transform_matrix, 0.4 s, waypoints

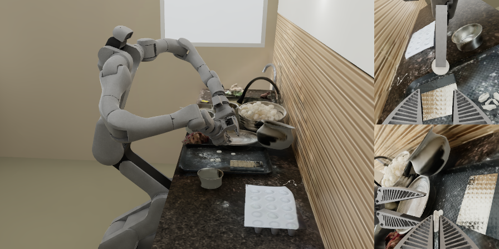R 353 -79 133, 33 77 -55, 36 -64 -68, 8. L 366 -3 126, 30 -79 -54, -87 1 -49, 52. Base. Camera 370 -1748 816, -12 93 -34, 99 13 0
right matrix: 0.874 0.356 0.332 0.353 -0.031 -0.640 0.768 -0.079 0.485 -0.681 -0.548 0.133; gripper: 0.008
left matrix: -0.395 -0.870 0.297 0.366 -0.613 0.009 -0.790 -0.003 0.684 -0.494 -0.537 0.126; gripper: 0.052
base: 0.000 0.000 0.000

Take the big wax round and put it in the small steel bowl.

right matrix: 0.880 0.285 0.379 0.336 -0.067 -0.716 0.695 -0.133 0.469 -0.637 -0.612 0.132; gripper: 0.003
left matrix: -0.399 -0.867 0.299 0.364 -0.612 0.009 -0.791 0.015 0.683 -0.498 -0.534 0.131; gripper: 0.053
